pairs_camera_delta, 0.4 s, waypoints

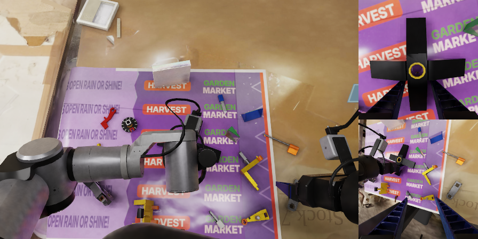R 242 137 636, -36 -2 93, 93 1 36, 61. L 22 107 863, 8 6 99, 96 27 -10, 55. Camera 862, 0 -34 -94

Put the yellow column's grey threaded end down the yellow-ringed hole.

R: position x=+0 y=+0 z=+0 grip=-1 | L: position x=-8 y=-10 z=-43 rotation rx=-0.3 ry=+0.1 rz=+0.2 grip=+1
